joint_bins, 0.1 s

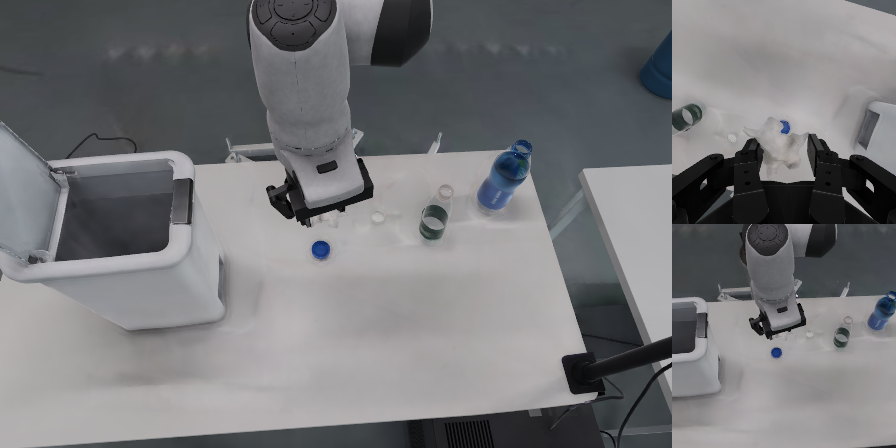R joints 20 11 -36 -103 10 112 -64, 594 -133 326, 2 4 -100, 0 -100 -4, 39. Camera 898 -223 881, -44 16 -88, 33 94 1

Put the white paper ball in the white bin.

124 129 123 133 129 123 141 0
